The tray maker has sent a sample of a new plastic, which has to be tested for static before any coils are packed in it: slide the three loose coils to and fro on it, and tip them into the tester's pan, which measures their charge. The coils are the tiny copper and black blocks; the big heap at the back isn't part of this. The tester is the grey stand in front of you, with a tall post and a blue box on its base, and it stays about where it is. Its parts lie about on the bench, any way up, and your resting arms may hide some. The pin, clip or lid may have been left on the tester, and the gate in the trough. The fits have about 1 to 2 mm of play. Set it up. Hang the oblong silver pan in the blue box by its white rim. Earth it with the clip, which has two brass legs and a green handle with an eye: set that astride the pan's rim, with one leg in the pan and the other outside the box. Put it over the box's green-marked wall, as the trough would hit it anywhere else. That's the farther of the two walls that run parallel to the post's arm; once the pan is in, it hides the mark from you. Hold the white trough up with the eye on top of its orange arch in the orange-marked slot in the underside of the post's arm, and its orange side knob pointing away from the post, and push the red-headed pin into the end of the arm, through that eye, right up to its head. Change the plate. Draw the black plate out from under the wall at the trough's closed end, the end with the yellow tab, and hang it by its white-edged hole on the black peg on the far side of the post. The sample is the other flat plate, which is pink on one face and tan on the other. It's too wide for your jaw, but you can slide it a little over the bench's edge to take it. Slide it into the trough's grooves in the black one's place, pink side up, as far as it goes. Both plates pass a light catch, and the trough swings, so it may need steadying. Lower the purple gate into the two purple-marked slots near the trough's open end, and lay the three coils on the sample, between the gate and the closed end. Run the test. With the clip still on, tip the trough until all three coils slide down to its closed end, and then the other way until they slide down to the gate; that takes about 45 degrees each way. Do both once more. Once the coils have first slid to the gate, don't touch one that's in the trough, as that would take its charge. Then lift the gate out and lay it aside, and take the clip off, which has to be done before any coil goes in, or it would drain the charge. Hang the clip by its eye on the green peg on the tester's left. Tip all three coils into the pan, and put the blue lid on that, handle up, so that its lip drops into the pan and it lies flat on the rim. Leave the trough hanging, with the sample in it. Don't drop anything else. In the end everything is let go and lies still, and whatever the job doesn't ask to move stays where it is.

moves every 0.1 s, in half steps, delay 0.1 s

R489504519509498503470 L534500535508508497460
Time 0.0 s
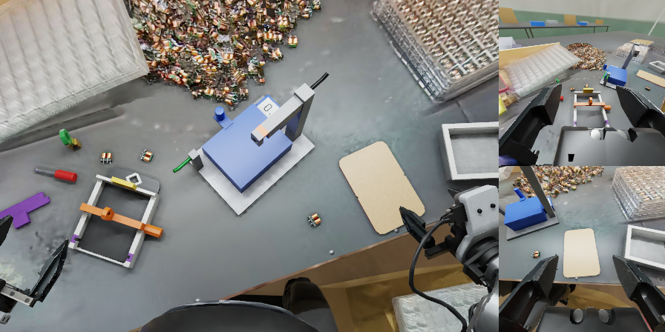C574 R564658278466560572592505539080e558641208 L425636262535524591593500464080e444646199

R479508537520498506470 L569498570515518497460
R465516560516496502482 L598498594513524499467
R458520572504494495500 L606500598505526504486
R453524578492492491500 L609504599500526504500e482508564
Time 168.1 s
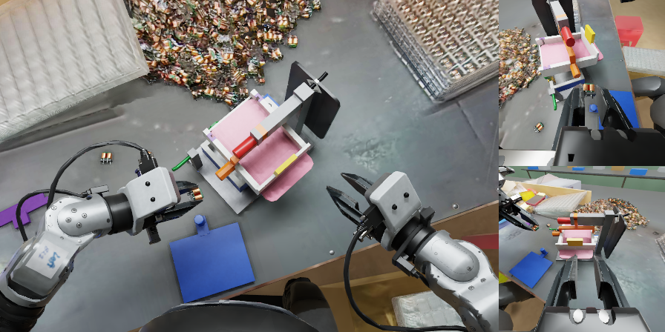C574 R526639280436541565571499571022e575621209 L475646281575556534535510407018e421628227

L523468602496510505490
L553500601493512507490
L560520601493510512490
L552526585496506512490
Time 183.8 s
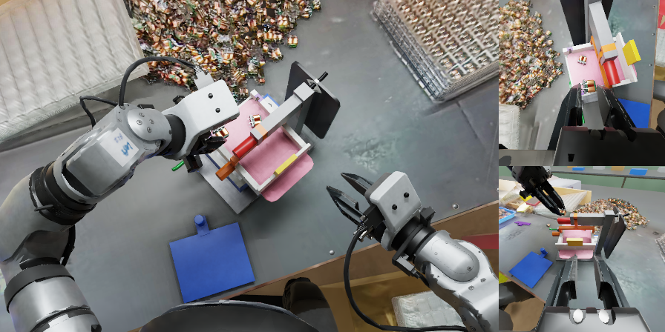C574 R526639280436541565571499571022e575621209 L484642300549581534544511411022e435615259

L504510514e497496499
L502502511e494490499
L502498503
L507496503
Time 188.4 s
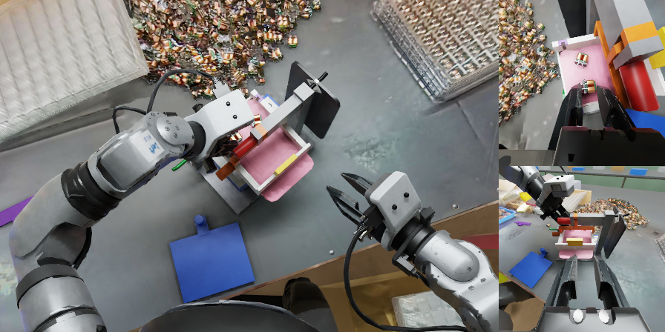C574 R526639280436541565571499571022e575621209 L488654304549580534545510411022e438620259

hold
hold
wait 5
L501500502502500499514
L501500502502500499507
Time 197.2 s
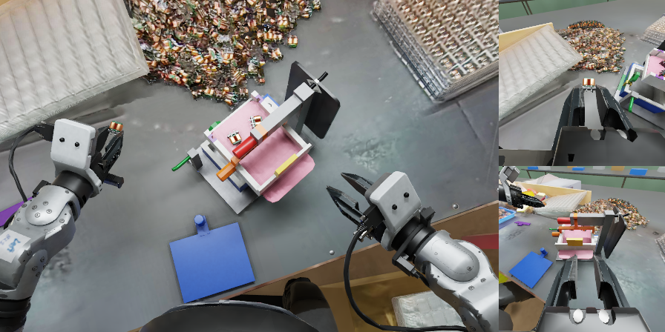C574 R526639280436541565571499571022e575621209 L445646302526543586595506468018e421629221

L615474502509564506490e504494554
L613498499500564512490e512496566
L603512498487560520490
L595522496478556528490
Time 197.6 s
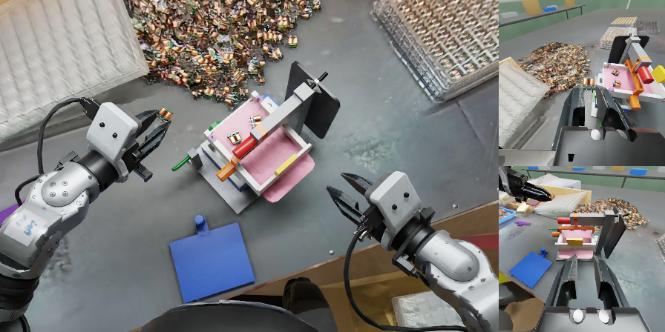C574 R526639280436541565571499571022e575621209 L465637304557538573575512435018e421627231

L583528496470550538490
L573534496466544543490
L554536496468534539490
L538536497472524534490
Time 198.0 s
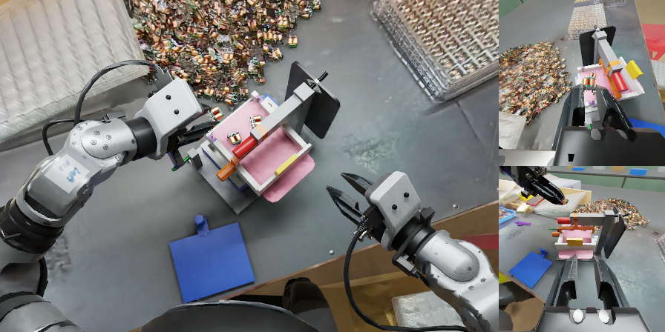C574 R526639280436541565571499571022e575621209 L483637304568557546546515413018e427620249

L519538504482512521490
L513538509493502512490
L506534513
L508520516
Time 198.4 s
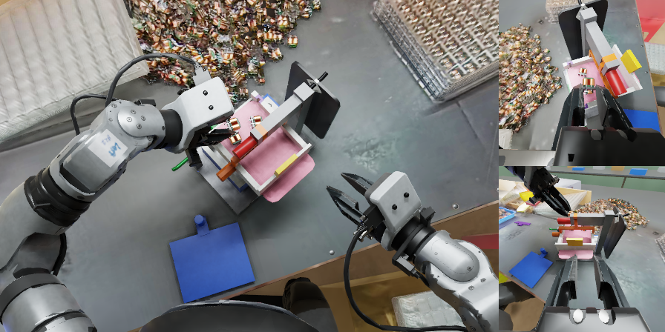C574 R526639280436541565571499571022e575621209 L488643304564569533536510407018e432618256

L503508515
L500500512
L499494510
L499494510
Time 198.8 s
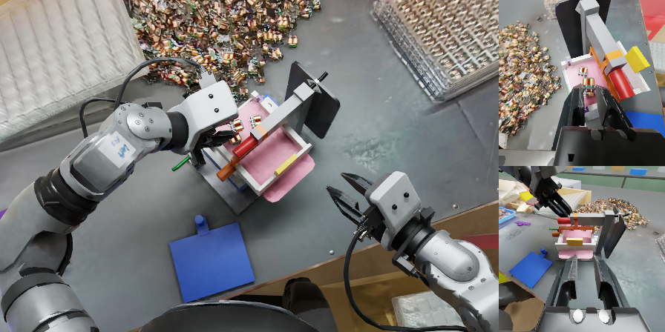C574 R526639280436541565571499571022e575621209 L488646305564570533537511408018e433619256

L498494508
L498492508
L500492507
L500492507
L500492507
L500492507
L500492507
L500494507
L500494507
L499496506
L500494504
L500496504
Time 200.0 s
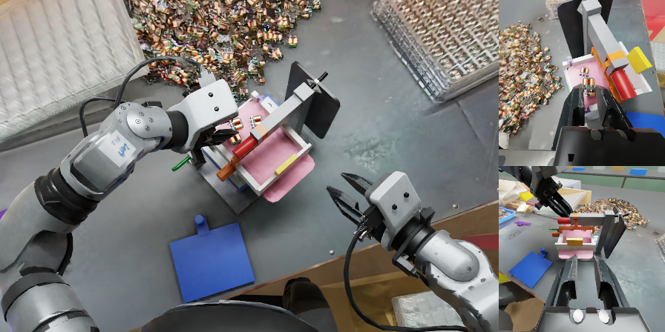C574 R526639280436541565571499571022e575621209 L488646305563570534537511408018e434619256

L500496504
L500496504
L499496503
L499496503
L500496504
L499496503
L499496503
L499496503
L499496503
L507510507499500498490
L514524510497500495490
L516532511497500495490
L512532507
L510526505
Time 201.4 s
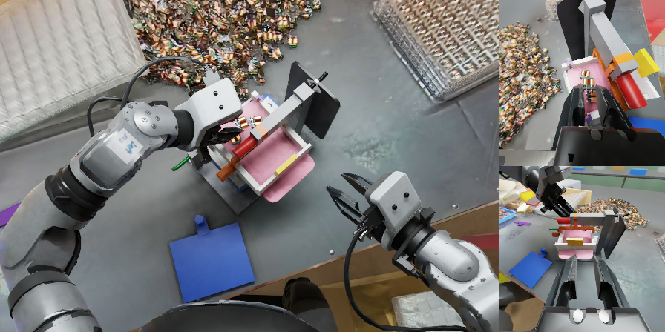C574 R526639280436541565571499571022e575621209 L491649307565568534538509408018e435621257

L508522505
L507520503
L506518501
L506516501
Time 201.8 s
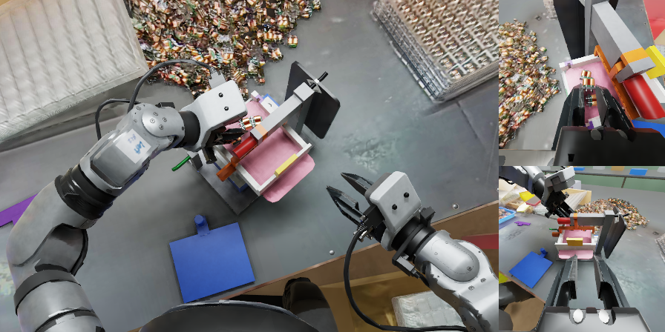C574 R526639280436541565571499571022e575621209 L492652308565568534538509408018e437623257

L506516501
L506516501
L504514500
L503510498
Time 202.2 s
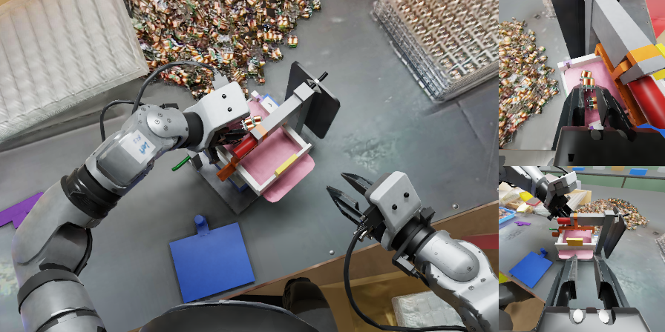C574 R526639280436541565571499571022e575621209 L493653308565568534538509408018e437623257

L501508497
L501506497
L501506497
L501506497
L501506497
L501506497
L501506497
L501506497
L501506497
L501506497
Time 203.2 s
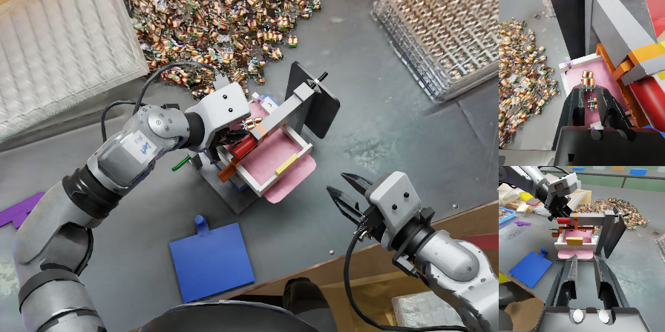C574 R526639280436541565571499571022e575621209 L493654308565568534538509408018e438624257

L501506497
L499504498
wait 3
L494496499495500508490
L490488495491498515490
L486490493487498525490
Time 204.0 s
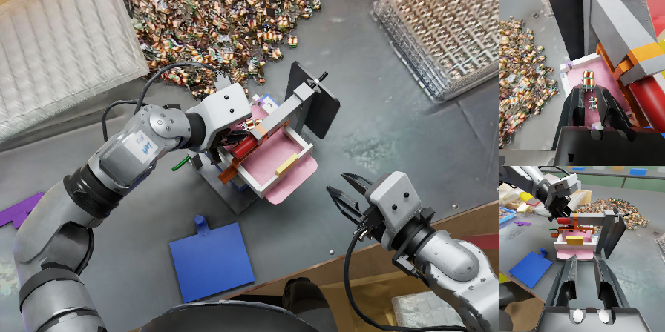C574 R526639280436541565571499571022e575621209 L493654308563570533538509408018e438623258

L486496490486498526490
L495506489489500519490
L498514494490500511490
L504510500498500501490
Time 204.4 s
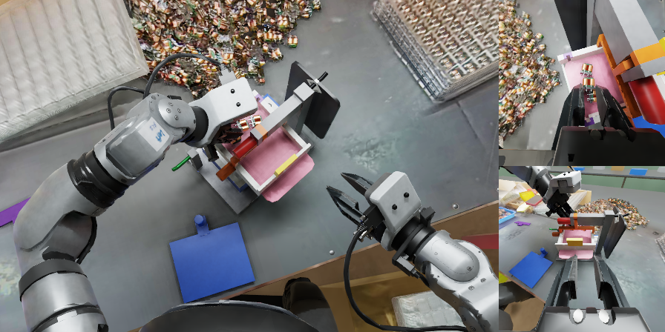C574 R526639280436541565571499571022e575621209 L491653307553580529538509408018e440619261

L509502503501502494490
L512498507507502486490
L513496509510502479490
L510494508510500482490
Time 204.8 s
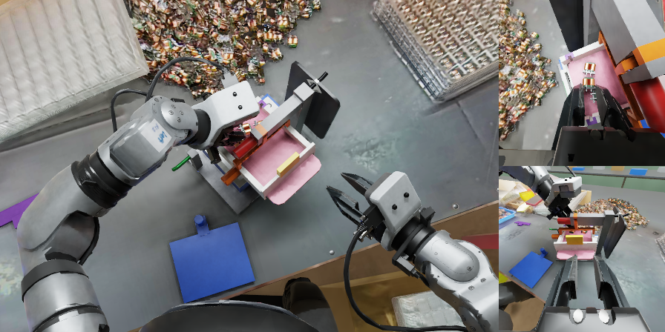C574 R526639280436541565571499571022e575621209 L492655307556578528537507407018e440620261

L503490505509500485490
L501490502509502485490
L501490502507502488490
L501492502506500494490
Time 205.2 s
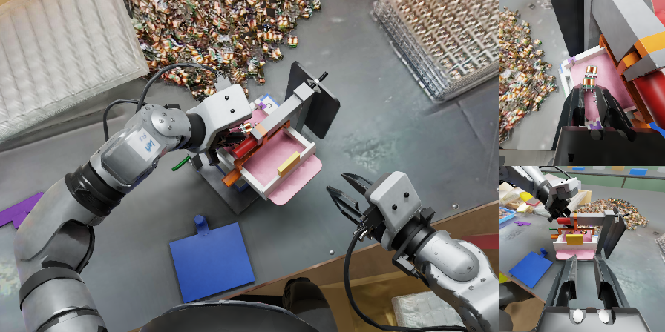C574 R526639280436541565571499571022e575621209 L492656307563571531538507408018e438623258

L501492502
L503492501
L503494501
L502494499
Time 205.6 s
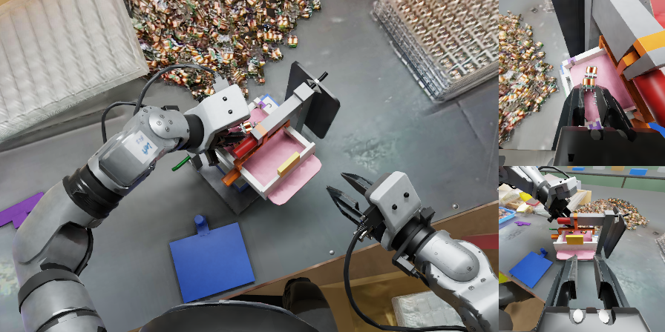C574 R526639280436541565571499571022e575621209 L492655308564570533538508408018e438624257

L502494499
L502494499
L503494501
L503494501
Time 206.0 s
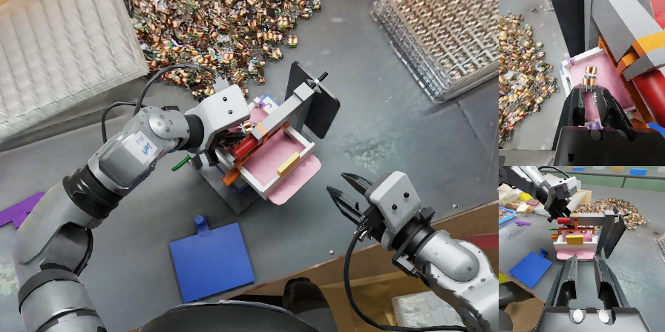C574 R526639280436541565571499571022e575621209 L492655308564570533538509408018e437624257

L502496499
L502496499
L503496501
L500496500
L500496500
L500496500
L502496499
L502496499
L503496501
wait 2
L500494500
L499488498
L499490498
L501492497
L503494498
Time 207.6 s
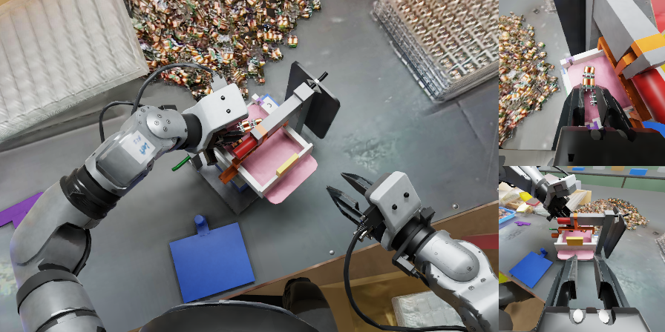C574 R526639280436541565571499571022e575621209 L492654308563570533538509408018e437623257

L502494499
L502494499
L502494499
L503494501
L503494501
L503496501
L503496501
L503494501
L503494501
L503494501
L503494501
L503496501
L502496499
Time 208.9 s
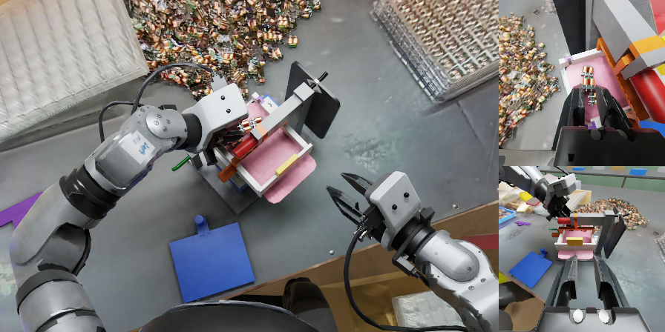C574 R526639280436541565571499571022e575621209 L492654308563570533538509408018e437623257

hold
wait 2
L502498499500502500514
L502498499500502500507
L492482495500500500505
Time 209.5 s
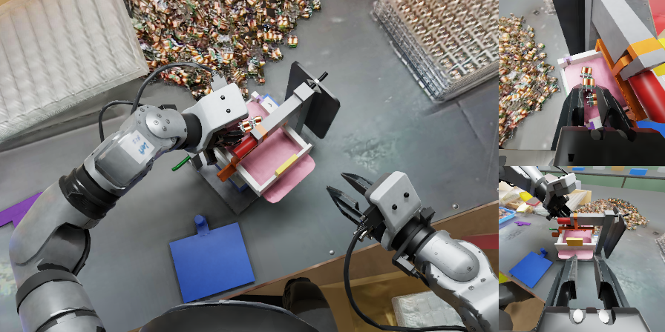C574 R526639280436541565571499571022e575621209 L492654307564570533538509408023e437623257

L483466492
L478452488
L481450486
L448468474505480485500
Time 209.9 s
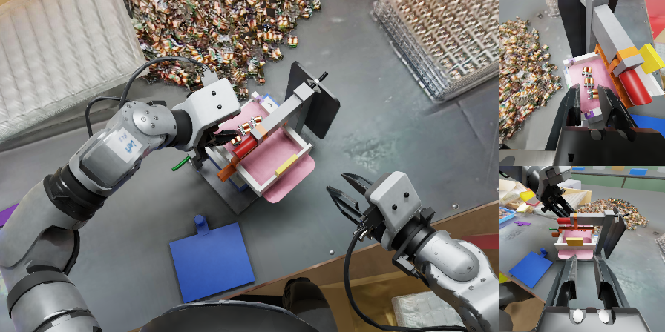C574 R526639280436541565571499571022e575621209 L489648307563570534538509408025e433621255

L412484464510458475500
L391484456519444466500
L398464463527444464500
L393456467527440468500e465524349
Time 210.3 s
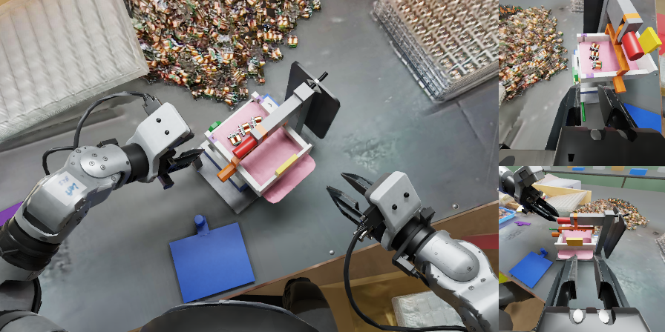C574 R526639280436541565571499571022e575621209 L472650298560562550561504421025e423624238

L383454470526436474500e488522356
L371458469519430485500
L362466467509430496500
L361474461501430502500
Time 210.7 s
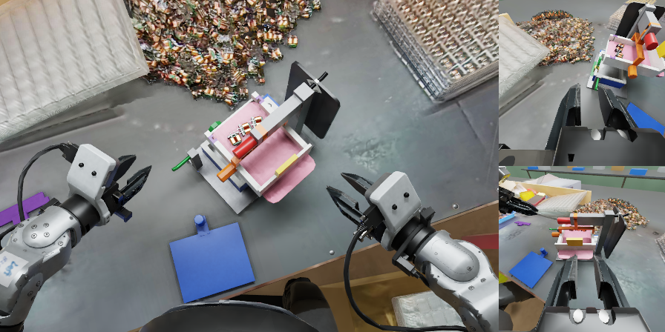C574 R526639280436541565571499571022e575621209 L451647289542550576588499452025e420627213

L360488452494430502500
L362508448484430501500
L366526446477432501500
L376554447465436497500
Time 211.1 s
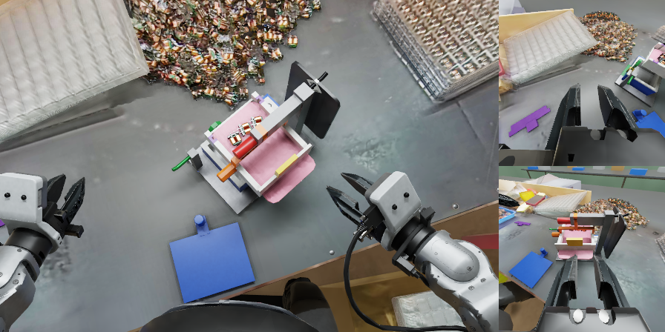C574 R526639280436541565571499571022e575621209 L428645281508553584600500491025e423627201

L379578445455438493500
L386592445450442489500
L389598443447444489500
L408590445453452490500
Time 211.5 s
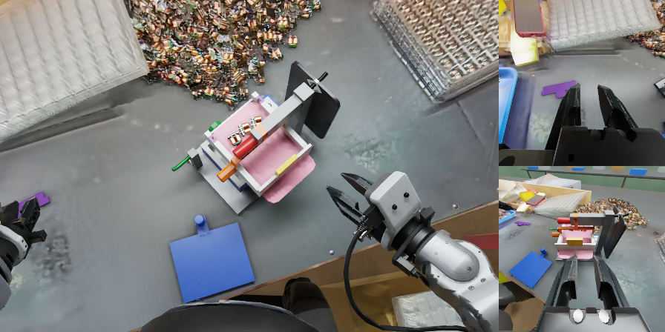C574 R526639280436541565571499571022e575621209 L408655273482570569596498527025e422626202

L424576449460460493500
L455564467473476496500
L476556482483488496500
L486548490490496499500
